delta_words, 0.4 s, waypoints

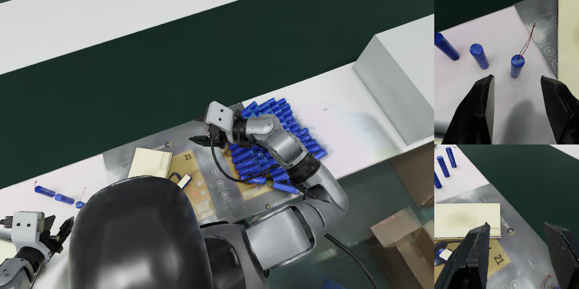R -60 599 275, -90 38 19, 20 -3 98, 45. L -367 649 73, 4 67 74, 100 -1 -5, 40. Camera 764, -2 93 37, 100 2 0

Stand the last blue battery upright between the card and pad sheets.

done
